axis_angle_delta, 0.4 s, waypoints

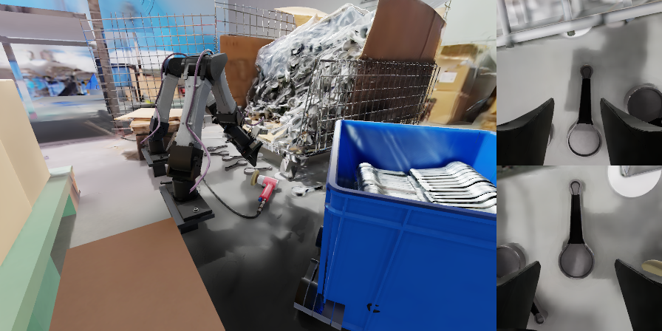R 368 15 70, 66 -10 -74, -20 -98 -6, 87. L 417 223 66, 65 -11 -75, -20 -98 -4, 54. Camera -128 -780 438, 47 79 -39, 86 -51 0

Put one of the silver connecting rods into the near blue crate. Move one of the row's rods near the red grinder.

right position: 1.0 0.8 -0.1; rotation: 0.31 -0.81 -0.49 3.1
left position: 0.0 -0.4 -0.3; rotation: -0.14 -0.09 -0.99 1.7; gripper: 5.4
